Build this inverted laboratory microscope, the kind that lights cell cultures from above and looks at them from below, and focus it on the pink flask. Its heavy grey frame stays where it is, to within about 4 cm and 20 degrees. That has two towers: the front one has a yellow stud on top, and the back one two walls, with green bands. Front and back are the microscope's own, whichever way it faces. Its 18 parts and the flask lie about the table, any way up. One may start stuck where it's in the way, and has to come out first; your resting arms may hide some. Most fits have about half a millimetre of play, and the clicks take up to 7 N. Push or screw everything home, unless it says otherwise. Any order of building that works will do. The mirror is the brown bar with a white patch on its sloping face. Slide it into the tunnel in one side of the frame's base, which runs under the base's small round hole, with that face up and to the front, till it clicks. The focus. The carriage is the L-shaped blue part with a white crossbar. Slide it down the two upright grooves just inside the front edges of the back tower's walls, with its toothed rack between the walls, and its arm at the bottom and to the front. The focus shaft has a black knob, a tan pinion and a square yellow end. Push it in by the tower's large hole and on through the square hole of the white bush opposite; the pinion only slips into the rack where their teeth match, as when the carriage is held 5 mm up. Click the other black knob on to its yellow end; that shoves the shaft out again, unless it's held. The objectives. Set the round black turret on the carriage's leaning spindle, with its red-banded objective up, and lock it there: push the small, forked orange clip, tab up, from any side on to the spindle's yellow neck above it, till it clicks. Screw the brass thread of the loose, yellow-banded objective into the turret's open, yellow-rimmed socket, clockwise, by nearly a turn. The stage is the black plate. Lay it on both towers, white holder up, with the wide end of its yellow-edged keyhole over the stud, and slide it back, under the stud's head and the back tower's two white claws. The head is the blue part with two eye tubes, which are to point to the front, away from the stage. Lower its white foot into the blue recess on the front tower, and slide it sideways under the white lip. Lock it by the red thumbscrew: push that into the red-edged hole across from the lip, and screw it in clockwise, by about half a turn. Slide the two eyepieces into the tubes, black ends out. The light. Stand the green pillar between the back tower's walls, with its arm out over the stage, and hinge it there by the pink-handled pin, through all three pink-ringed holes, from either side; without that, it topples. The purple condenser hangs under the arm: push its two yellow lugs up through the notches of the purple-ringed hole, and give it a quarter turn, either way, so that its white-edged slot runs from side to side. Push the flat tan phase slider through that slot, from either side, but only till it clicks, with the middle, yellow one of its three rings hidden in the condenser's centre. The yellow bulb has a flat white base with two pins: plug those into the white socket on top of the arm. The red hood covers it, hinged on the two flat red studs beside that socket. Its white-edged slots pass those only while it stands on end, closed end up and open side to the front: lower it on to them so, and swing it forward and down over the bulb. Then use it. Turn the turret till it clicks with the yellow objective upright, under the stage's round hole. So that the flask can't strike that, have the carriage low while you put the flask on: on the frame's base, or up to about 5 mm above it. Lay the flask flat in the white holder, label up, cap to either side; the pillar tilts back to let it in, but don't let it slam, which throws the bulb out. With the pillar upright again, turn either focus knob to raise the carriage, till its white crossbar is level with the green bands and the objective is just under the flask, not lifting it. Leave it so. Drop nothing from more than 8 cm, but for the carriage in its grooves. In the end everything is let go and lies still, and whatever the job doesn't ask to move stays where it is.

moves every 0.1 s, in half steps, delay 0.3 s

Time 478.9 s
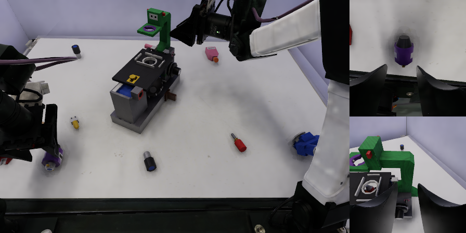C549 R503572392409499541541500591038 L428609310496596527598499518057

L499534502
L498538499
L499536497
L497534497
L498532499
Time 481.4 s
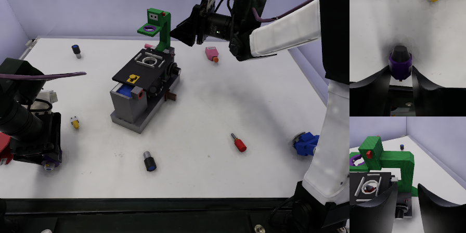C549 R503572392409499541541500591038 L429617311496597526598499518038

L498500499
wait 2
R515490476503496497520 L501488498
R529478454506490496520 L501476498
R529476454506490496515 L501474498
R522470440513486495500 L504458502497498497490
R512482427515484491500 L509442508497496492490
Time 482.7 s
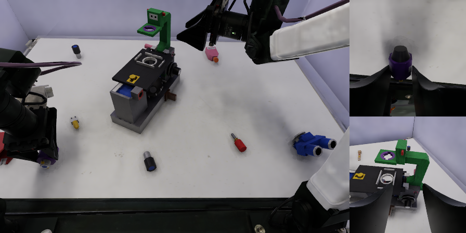C549 R509565378406498535535491593057 L429611311498597524598497519038

R469512436523486492500 L530444506489490476490
R456504440530488496500 L532446503487490475490
R450504444534492497500 L532446501486488472490
R442516433536492498500 L537434505483486469490
R452510451529494497500 L531442509490490474490
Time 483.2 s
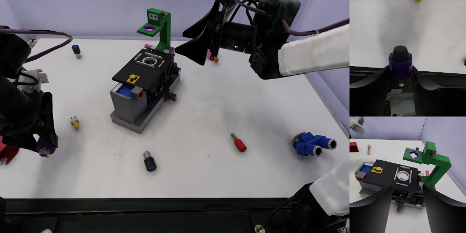C549 R506565365404498528528479594057 L432602312506598519596489524038

R455500457532498501500 L535442509489488471490
R455498457534502502500 L541444507487488468490
R452504451533502503500 L543440512486486468490
R444502448532500503500 L553434523487482460490
R448496458531504505500 L563430530485478454490
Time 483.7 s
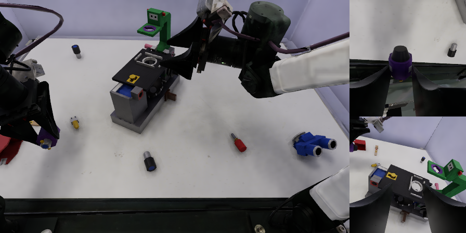C549 R497566353402495521521464591057 L435595313518597513592478531038

R458496475524506504500 L572428535483476449490
R462494486521506502500 L578426542482474446490
R473496502514508502500 L579426545481474444490
R477502508508506501500 L580426547481474442490
R483506510504506500500 L581426550480476441490
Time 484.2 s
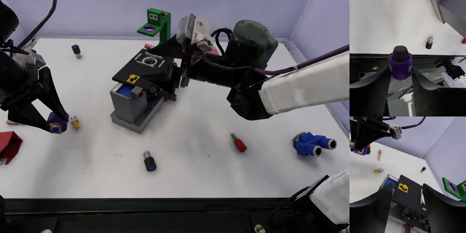C549 R487565342402489516519449584057 L444587319539592508581462545038

R487508510 L582424553480476441490
R489510510 L581422559480478439490
R489512510 L580422561480480439490
R488512508 L579420560480484439490
R488512508 L577420559478486440490
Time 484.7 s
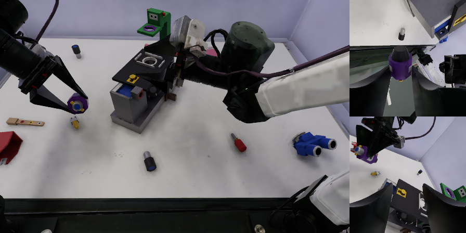C549 R485564342402488518522446582057 L455580327561579504560450562038

R489510506 L562430542486492452490
R492506508 L558430538486494452490
R495498507 L553430534487496455490
R498492506 L546436529489498460490
R497492501 L545438528488500462490
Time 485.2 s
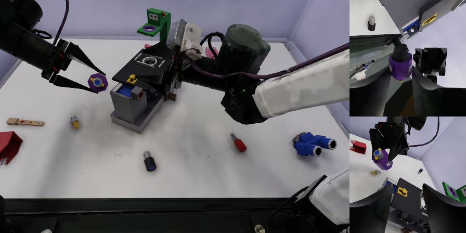C549 R484567342402489519522447582057 L465574335578563503540447575038

R500494500 L542440525489502465490
L540440524489502465490
L536444522491502466490
L533444519492504468490
L530446517491504470490
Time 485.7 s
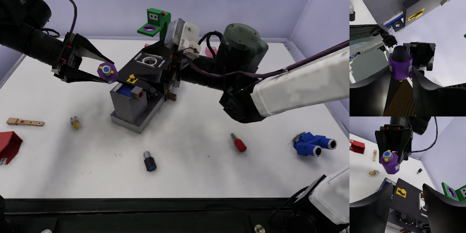C549 R484566343403489519522446581057 L470570339586552500530449581038

L529448515493504471490
L527450514494504473490
L524452510496504474490
L522454510495506476490
L518458508498506480490
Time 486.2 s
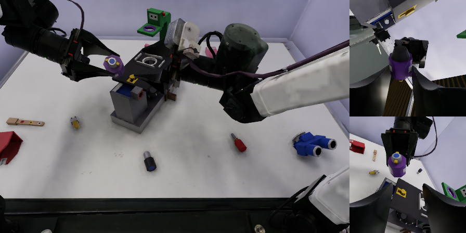C549 R484566343403489519522446581057 L472568341590544499525452584038

L517460505499506482490
L516460503501506483490
L516458503501506483490
L516458503503506484490
L514460504503506484490
